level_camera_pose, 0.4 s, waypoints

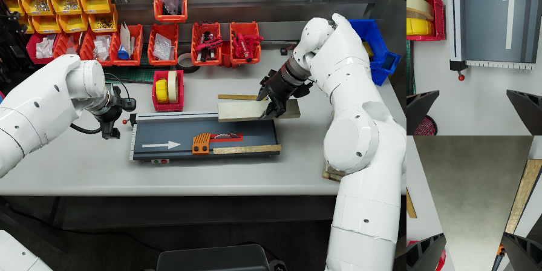R 135 734 605, -44 90 2, 4 4 -100, 61. L -282 722 568, 0 94 35, 2 35 -94, 81. Camera 874, -3 82 57, 100 4 0
R534684401456590502504504400061 L430681392500594535502535406081

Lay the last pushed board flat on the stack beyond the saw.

R550677399460589523458504409021
